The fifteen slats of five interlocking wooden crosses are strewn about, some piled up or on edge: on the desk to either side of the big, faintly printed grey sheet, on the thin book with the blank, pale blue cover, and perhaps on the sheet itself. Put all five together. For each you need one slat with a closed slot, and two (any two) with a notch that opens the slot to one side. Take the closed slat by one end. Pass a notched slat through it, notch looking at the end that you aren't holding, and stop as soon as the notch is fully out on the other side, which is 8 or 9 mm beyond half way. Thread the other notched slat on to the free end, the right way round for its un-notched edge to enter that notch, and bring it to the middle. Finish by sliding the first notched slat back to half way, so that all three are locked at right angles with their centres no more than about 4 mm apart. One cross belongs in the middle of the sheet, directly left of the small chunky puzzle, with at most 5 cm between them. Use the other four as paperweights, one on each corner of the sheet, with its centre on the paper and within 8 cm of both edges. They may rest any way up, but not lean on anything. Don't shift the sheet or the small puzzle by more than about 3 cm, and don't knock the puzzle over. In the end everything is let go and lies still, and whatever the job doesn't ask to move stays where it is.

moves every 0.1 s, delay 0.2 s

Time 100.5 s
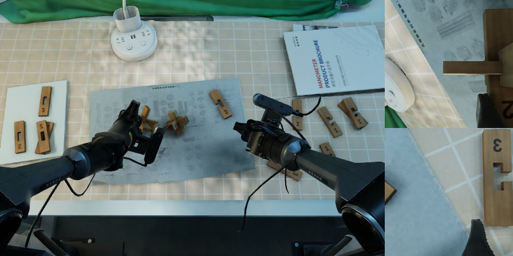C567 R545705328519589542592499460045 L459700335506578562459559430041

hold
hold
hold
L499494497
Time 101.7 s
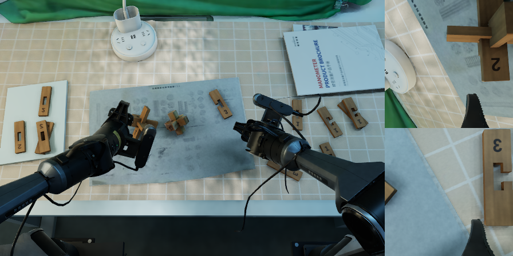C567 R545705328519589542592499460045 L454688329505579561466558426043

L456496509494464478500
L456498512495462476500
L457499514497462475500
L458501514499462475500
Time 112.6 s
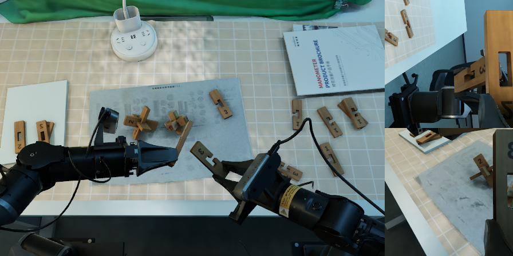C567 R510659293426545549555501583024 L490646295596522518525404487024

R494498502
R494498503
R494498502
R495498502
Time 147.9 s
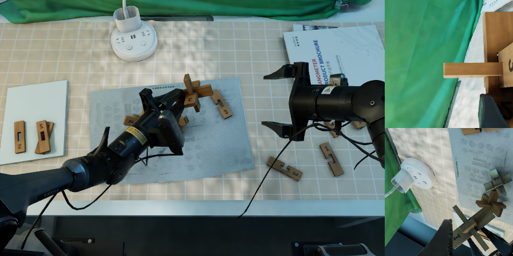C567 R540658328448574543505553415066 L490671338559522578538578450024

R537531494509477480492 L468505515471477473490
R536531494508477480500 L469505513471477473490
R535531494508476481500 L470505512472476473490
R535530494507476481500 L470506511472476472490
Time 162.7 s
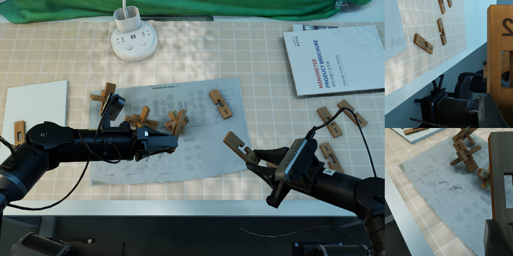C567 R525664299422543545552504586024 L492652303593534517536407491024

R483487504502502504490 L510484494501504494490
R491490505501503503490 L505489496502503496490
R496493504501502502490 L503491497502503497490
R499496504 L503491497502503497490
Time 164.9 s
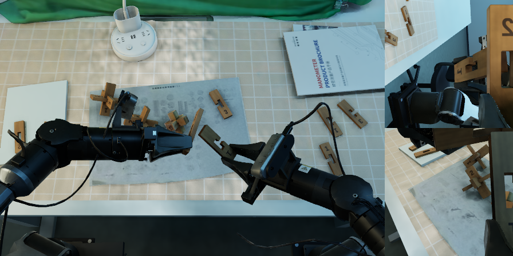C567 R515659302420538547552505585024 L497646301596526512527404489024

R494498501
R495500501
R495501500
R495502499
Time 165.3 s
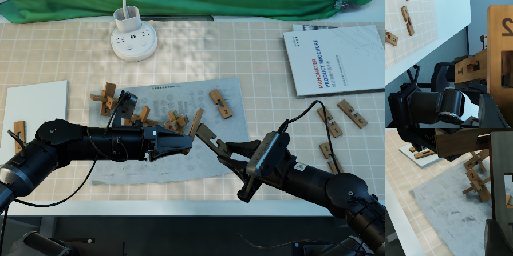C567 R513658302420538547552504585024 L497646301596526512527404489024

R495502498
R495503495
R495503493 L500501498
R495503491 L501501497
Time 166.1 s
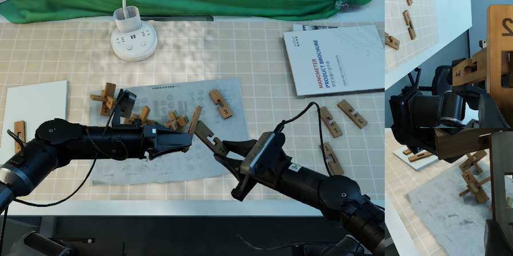C567 R512659303422538550556505583024 L496646303596526514528404490024

R496504489500495499490 L501500496
R496504489501495498490 L501500496
R496504489501495498490 L501500496
R496504489501494498490 L501499496
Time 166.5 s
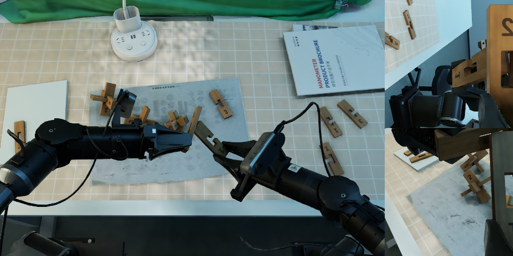C567 R511659303422538550556506582024 L496646302596526514528404490024

R497503489501494499490 L501499496
R497503489501494499490 L501499496
R497503490501495499490 L501499497
R497503491501495499490 L501499498
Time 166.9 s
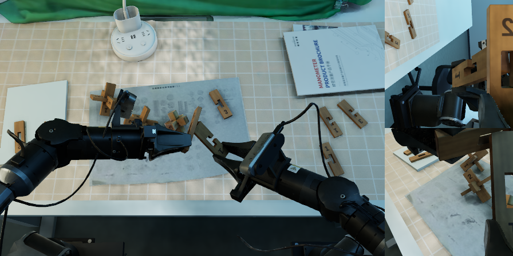C567 R511659303422538550556506583024 L496647302596526513528404490024

R496503491501495499490 L501499498
R497502492500495499490 L501499499
R497502492500496499490 L501498499
R496502492500496499490 L501498499
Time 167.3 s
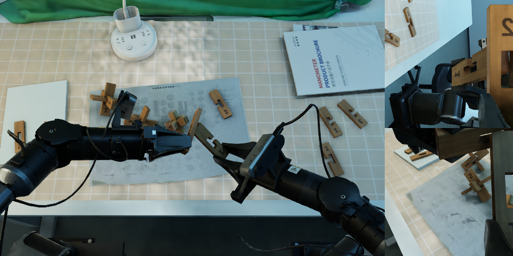C567 R511660302422538550555505583024 L496647302596526512528404490024

R497502493500496499490 L501498500
R497502493500496499490
R496502491500495499490
R496501489500494498490 L501498500
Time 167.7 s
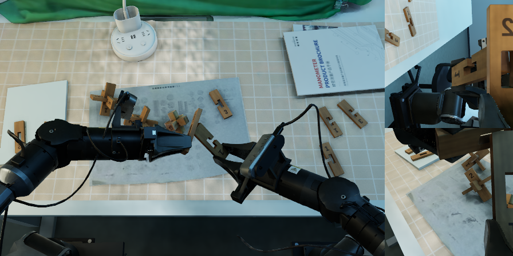C567 R511660302422538549555506583024 L496647302596526512528404490024

R496501489500494498490 L501498500
R496501490500495498490 L501498500
R496499490499494496490 L501498501
R496497490497493493490 L501497501
R497495490496492490490 L501497501
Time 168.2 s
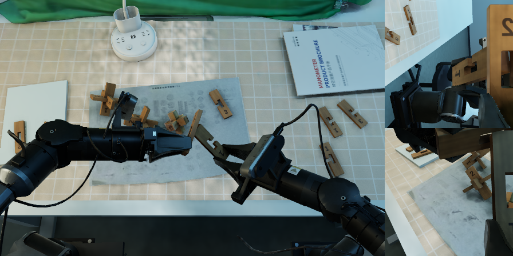C567 R511660302422539549555506583024 L496647301596527512528404490024

R498493490495491488490 L501497501
R497495490496491490490 L501498502
R497495491497490491490 L501499502
R497495493497489491490 L501500503
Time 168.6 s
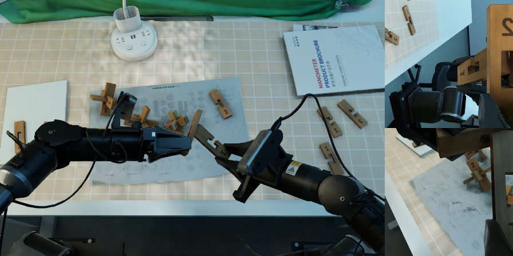C567 R513658301425549544553504585024 L496646301596526512527404489024

R497495494498490492490 L501500503
R497494495498490491490 L501500503
R497494496498490491490 L501500504
R497495497498491493490 L501500504
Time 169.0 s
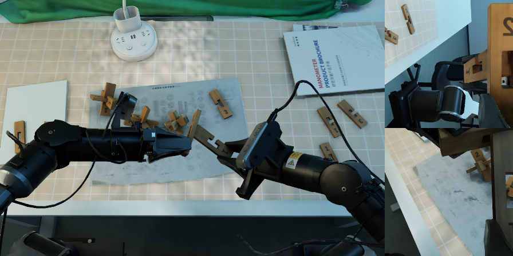C567 R513656301427557538547502588024 L496646300596526511527404489024

R497495500499491494490 L501500504
R497495502499491494490 L501500504
R497495502500492495490 L501500504
R496495504501492496490 L501500504
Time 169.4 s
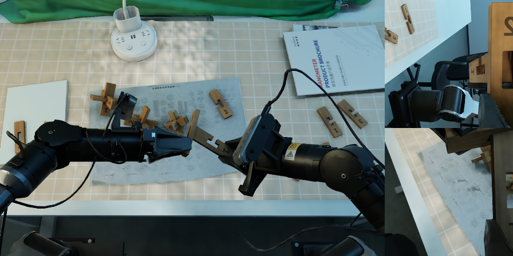C567 R514655301429563531541501591024 L496646300596526511527404489025

R496496505502491497490 L501500504
R495496504502492498490 L501500503
R495496505502494500490 L501500503
R494495505501496502490 L501500503
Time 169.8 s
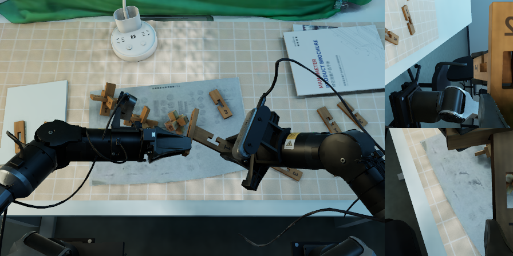C567 R514654302431568526534499594024 L496646301596526512527404489025

R492494506501497502490 L501500503
R491493506501498503490 L501500502
R489492507501499504490 L502500502
R487492507501499504490 L502499501
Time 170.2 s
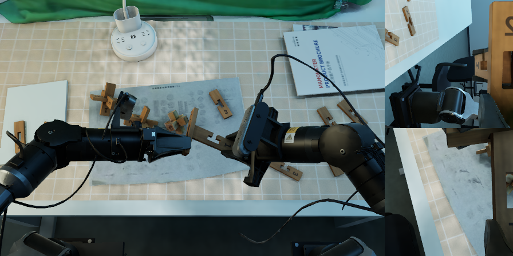C567 R514654303431569524531498595024 L496646301596526513528404489025

R486491506501499504490 L502499500
R484490505501500504490 L503499499
R483490505501500504490 L503499497
R484492504501500504490 L504498496
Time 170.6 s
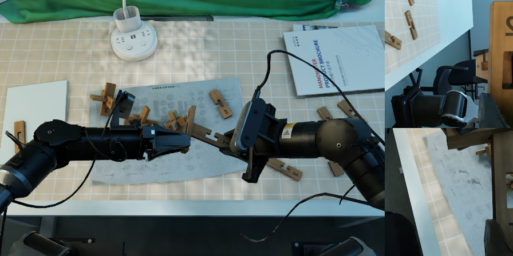C567 R513654305432569523530499595024 L496647302595527514528405490025

R483491504501501504490 L504498496
R482491503501502504490 L504498496
R483491503501502504490 L504498496
R483491503501502505490 L504498496500503499490
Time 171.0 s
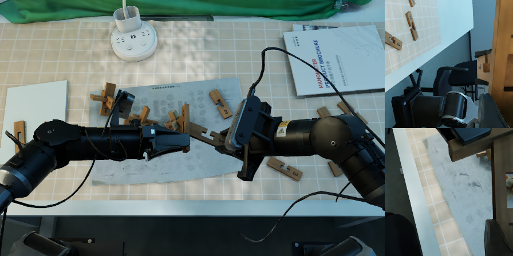C567 R511654305432570523531499595024 L496647303595527515529405490025

R481490502501502505490 L504498495500503499490
R481490502501501505490 L504498495500503499490
R500500500500500500490 L505498494500503499490
R500500500500500500490 L505498494500504498490
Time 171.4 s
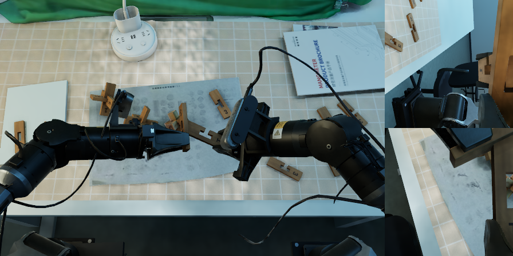C567 R510653305434571525534499594024 L495647303595527515529405490025

R497500500 L505498494500504498490
R497499501 L504497495500503498490
R497499501 L504496495500503498490
R496499501 L504496495500503498490
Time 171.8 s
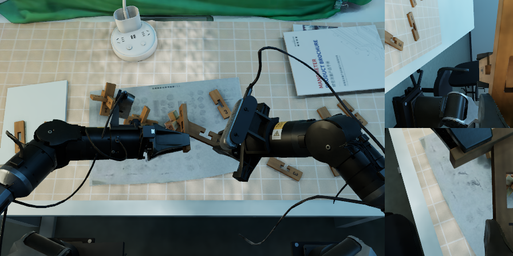C567 R511654305434571524534500594024 L495647303595527515529405490025

R499498501 L504496495500503498490
R502497500 L504496495500503498490
R503497499500501502490 L504496496500503498490
R504498500 L503496496
R505499501 L502497498
R507500503 L501498500
R508501503 L501499501
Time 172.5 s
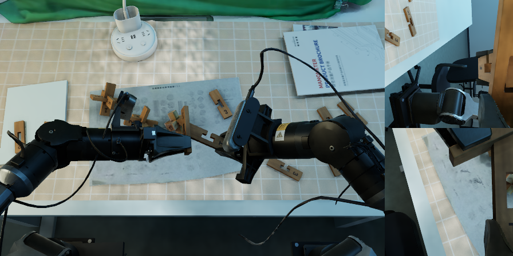C567 R512653303434571523532500595024 L496647301596526512527404490025

R507502504500503501490 L500499503
R508502504500504501490 L499499504
R510503504500504501490 L498500504
R512504504500504500490 L498500504
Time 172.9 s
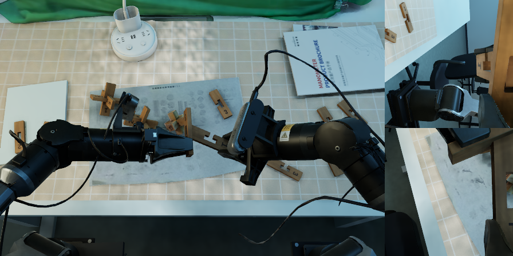C567 R513653303432570522531500595024 L497646300596525510526404489025

R511504504500503500490 L498501504
R511504503500503500490 L498501504
R511504501 L498501504
R511502500 L498502504
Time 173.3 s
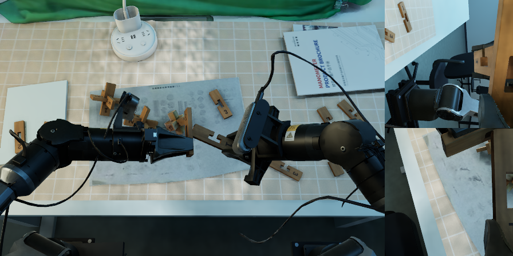C567 R516655303433571523532500595024 L497646300596525510526404489025

R510499500501503502490 L498503503
R508498501501503502490 L498503503
R507497501501502502490 L499503502
R508498501501502502490 L499503502
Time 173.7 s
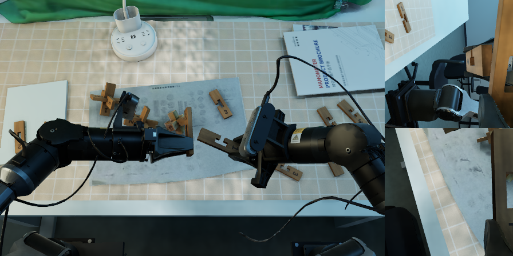C567 R519656302434571522532501595025 L497646300596525510526404489025

R509498500501502502490 L499502501
R509499500502503502490
R507498501502503502490
R505497502501503501490
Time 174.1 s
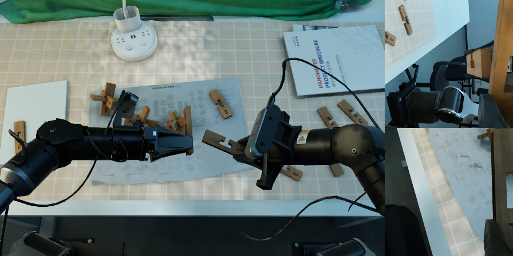C567 R521657301433571522532501595025 L497646301596525511526404489025

R503497503501502501490
R502496503501502502490
R502496504502503502490
R501496504502503502490
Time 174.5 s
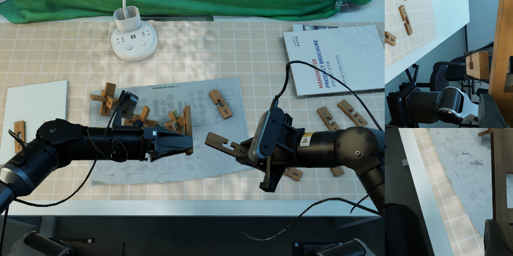C567 R522657301433571521532501595025 L497646301596525511526404489025

R501497503501502501490
R501498503
R500498503
R500498502
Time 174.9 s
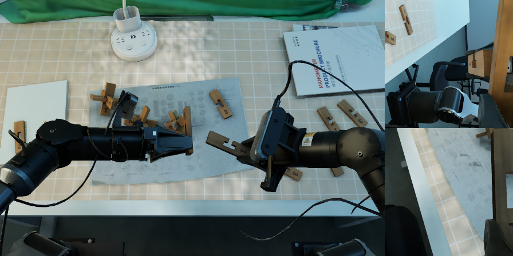C567 R522657301433571523533501594025 L497646301596525511526404489025

hold
hold
hold
L497507500502501504490
